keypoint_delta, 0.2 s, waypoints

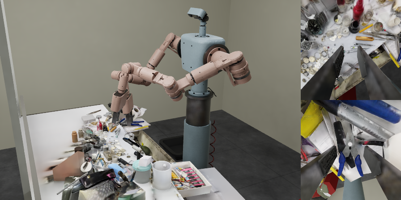R -139 872 1950, 11 99 -3, 16 1 99, 58. L -206 736 1670, -23 97 6, 26 0 96, 27. Camera 908, 0 34 94, 100 0 0

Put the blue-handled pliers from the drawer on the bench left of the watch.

R500500500501501496502501505 L547497522498497523479496490
